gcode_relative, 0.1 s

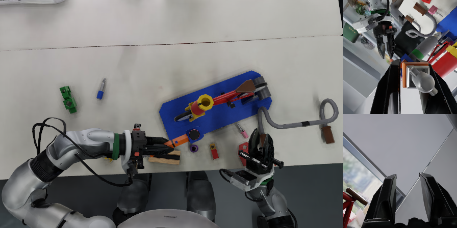R 227 -199 220, 72 15 67, -44 -65 62, 23. L 200 9 182, 1 -94 -33, 71 24 -66, 13. Camera 176 -7 862, 15 2 -99, 3 -100 -1

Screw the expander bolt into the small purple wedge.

T1 G91 G1 X0.0 Y0.0 Z0.0 A0.0 B0.0 C0.0 S23.9
T2 G91 G1 X-1.5 Y-0.6 Z-5.2 A0.5 B0.8 C-0.5 S0.0
